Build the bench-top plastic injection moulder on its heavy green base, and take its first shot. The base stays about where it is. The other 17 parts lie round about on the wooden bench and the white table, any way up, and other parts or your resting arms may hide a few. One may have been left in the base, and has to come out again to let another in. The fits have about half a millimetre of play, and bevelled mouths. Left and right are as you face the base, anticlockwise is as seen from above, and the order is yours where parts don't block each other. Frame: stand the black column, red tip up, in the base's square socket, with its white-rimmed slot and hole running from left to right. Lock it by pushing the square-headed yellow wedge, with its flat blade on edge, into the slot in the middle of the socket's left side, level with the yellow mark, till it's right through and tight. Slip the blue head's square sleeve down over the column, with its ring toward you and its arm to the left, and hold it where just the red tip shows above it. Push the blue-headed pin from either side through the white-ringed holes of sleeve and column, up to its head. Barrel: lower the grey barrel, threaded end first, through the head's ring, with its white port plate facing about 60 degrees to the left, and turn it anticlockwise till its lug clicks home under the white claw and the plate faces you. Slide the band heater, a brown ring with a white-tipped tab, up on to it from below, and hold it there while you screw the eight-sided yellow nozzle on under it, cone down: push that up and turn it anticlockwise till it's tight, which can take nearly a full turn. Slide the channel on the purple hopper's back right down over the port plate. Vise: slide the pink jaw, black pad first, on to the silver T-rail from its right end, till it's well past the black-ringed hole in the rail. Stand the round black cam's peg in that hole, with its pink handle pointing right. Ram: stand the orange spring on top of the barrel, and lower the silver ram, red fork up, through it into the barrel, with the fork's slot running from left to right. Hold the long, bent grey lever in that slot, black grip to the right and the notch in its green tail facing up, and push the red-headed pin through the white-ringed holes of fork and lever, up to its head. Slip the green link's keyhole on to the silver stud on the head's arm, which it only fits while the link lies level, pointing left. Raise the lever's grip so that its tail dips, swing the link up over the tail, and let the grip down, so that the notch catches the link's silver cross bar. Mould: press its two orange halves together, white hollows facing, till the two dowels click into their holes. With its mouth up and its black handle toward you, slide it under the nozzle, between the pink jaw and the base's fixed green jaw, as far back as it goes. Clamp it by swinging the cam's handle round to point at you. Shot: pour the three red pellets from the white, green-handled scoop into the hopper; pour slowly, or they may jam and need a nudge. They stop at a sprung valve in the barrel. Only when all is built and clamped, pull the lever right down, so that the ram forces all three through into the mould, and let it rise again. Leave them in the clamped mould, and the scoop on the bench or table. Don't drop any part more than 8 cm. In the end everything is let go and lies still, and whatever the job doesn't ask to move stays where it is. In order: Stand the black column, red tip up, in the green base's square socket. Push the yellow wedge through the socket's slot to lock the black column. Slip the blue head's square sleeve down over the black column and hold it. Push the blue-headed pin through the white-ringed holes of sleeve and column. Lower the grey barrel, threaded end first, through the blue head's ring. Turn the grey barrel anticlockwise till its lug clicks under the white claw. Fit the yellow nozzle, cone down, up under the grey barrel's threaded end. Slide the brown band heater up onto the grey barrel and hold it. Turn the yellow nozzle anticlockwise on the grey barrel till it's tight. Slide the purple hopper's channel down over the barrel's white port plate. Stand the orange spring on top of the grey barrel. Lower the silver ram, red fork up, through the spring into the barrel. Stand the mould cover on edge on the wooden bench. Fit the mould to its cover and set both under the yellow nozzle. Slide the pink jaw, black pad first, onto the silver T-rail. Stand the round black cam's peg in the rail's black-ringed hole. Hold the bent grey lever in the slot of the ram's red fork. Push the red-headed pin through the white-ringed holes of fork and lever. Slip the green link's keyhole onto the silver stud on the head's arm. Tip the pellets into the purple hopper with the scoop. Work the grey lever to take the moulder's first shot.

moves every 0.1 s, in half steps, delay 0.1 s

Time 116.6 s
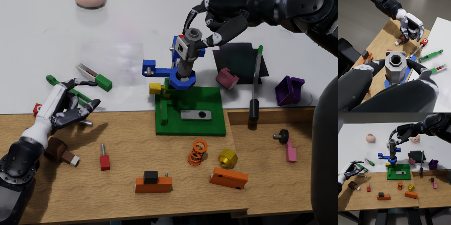C557 R528637377432559457445498584032e618611335 L482675368596502527474484595032e438677269

hold
R498502502
R498504502
R498506502
R498510500e496478500
R500516500e496476498
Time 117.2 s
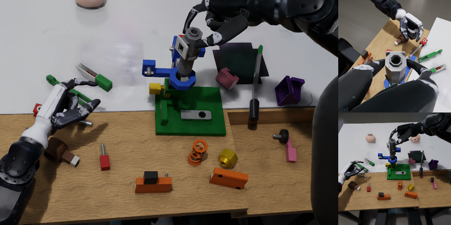C557 R528638378432559457446498584032e618611335 L482675368596502527474484595032e438677269

R500508502
R498502502
R500514502
R500514500
R500516502e496488500
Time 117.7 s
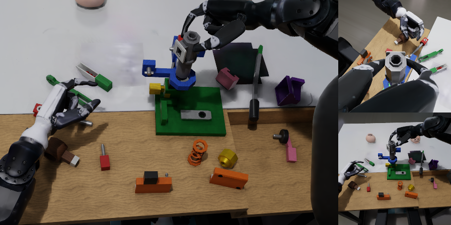C557 R528640378432559457445497584032e618609335 L482675368596502527474484595032e438677269

R500518500e494486500
R500508502
R496502500
R498510500
R500512500
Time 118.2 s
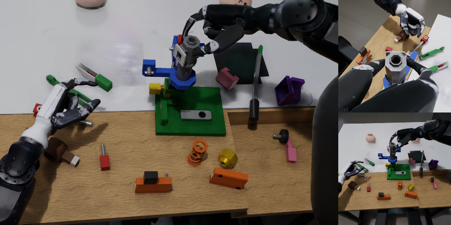C557 R528643378432559457446498584032e617608335 L482675368596502527474484595032e438677269

R500510500
R500508500e496492500
R500506500e496492500
hold
R498494500
